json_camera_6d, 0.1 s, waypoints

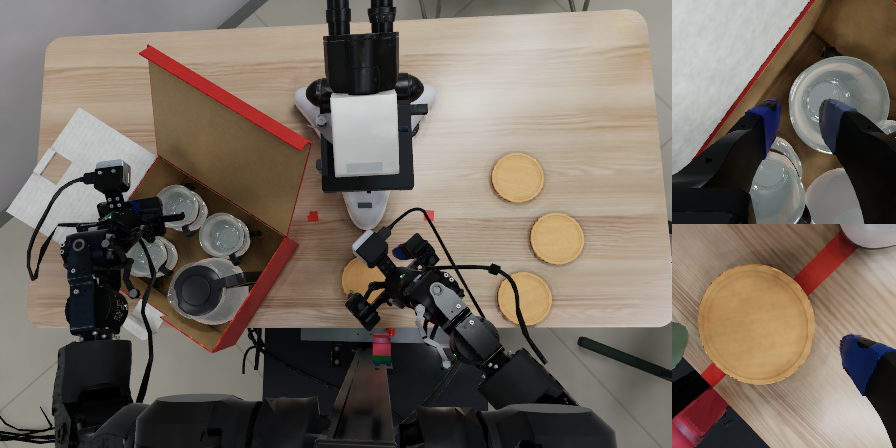R 68 89 863, -34 -5 94, 71 -67 21, 98. L -316 -33 834, 2 -36 93, 99 -10 -6, 26. Camera 926, -7 -14 -99
{"right": {"position": [0.068, 0.089, 0.863], "rotation": [-0.621, -0.738, -0.265, 0.708, -0.673, 0.214], "gripper": 0.098}, "left": {"position": [-0.316, -0.033, 0.834], "rotation": [-0.115, -0.929, -0.352, 0.993, -0.102, -0.057], "gripper": 0.026}}

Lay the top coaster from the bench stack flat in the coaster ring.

{"right": {"position": [0.059, 0.092, 0.881], "rotation": [-0.608, -0.747, -0.268, 0.717, -0.662, 0.218], "gripper": 0.100}, "left": {"position": [-0.316, -0.033, 0.834], "rotation": [-0.105, -0.932, -0.346, 0.994, -0.091, -0.057], "gripper": 0.025}}
